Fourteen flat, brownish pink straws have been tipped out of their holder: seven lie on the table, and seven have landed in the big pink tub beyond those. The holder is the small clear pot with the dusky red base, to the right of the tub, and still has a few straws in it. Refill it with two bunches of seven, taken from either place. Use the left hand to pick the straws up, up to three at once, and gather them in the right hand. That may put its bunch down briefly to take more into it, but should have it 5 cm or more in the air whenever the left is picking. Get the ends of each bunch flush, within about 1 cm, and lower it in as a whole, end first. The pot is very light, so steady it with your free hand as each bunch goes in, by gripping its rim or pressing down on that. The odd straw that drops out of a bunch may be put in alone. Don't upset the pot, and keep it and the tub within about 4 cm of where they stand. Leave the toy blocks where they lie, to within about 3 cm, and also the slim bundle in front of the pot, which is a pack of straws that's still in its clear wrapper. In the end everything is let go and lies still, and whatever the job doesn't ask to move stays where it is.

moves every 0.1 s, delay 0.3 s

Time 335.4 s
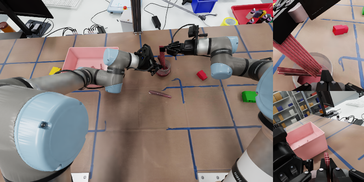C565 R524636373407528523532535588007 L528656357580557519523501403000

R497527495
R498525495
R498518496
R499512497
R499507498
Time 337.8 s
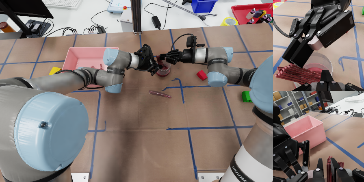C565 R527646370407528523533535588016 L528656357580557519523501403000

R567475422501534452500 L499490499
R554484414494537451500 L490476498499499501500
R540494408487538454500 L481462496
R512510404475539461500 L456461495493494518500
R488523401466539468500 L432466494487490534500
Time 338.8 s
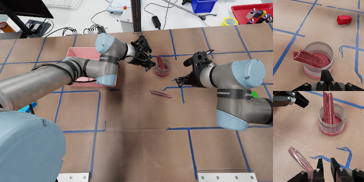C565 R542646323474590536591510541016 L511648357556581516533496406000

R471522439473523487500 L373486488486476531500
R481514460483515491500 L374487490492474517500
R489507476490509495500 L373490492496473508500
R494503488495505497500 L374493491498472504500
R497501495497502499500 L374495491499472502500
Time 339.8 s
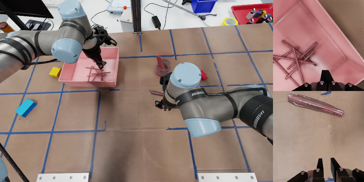C565 R530657296500600500600500502016 L441644351500600499576499435000

L471497497500493500500
L485497499500496500500
L492497499
L496497499
L498497499
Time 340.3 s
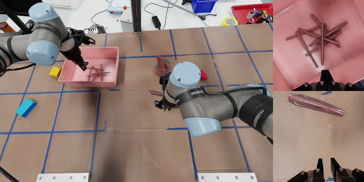C565 R529657296499600499600501502016 L420644350500600499585500448000

L499498499
hold
hold
hold
hold
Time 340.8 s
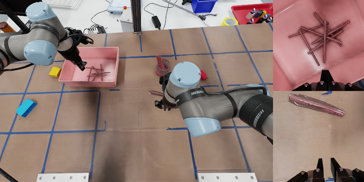C565 R529657296499600499600501503016 L419643350500600500586500448000

hold
L502515501500500500515
L503529502500500500515
L506551503500500500515
L508569503500501500515
L508568503
L508562502
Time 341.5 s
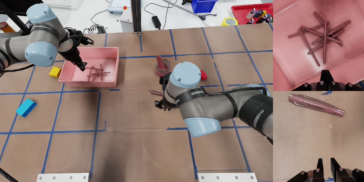C565 R529657296499600499600501503016 L419646350500600500586500449007

L506544501
L504528500
L503516500
L502509500
L501505500
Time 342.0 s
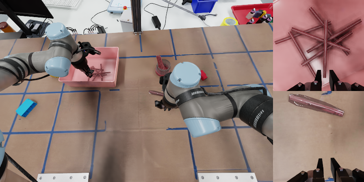C565 R529657296499600499600501503016 L421664351500600500585500448015

hold
hold
L500498500
L500497500
L500497500
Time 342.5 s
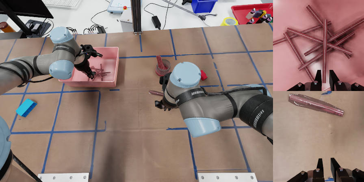C565 R529657296499600499600501503016 L422667351500600500585500448015

L500497500
L499497501
L499497501
L499498501
hold
hold
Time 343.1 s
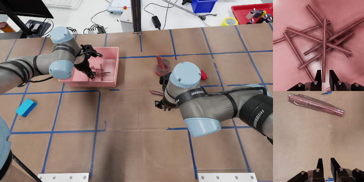C565 R529657296499600499600501503016 L422667350500600500585500448015

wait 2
L500505500
L500510500
L500516500
L500523499
L500524498
L501522498
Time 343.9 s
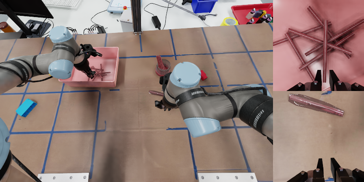C565 R529657296499600499600501503016 L422667351500600500585500448015

L501518498
L501514498
L501510498
L501507498
L501505498
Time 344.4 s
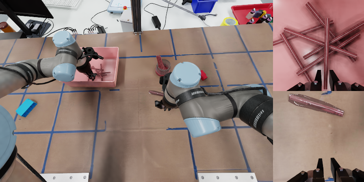C565 R529657296499600499600501503016 L422672351500600500585500448015

L501504499
L501503499
L500502499
hold
hold
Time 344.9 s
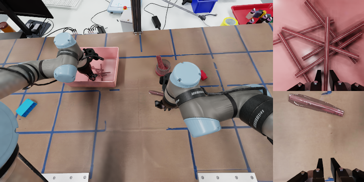C565 R529657296499600499600501503016 L422674351500600500585500448015

hold
L500500500500500500488
L500500500500500500488
L500499500500500500488
hold
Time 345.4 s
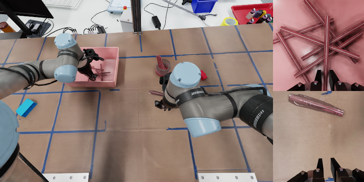C565 R529657296499600499600501503016 L422674350500600500585500448015

L500492500
L500485500
L500463501
L500442502
L500425502
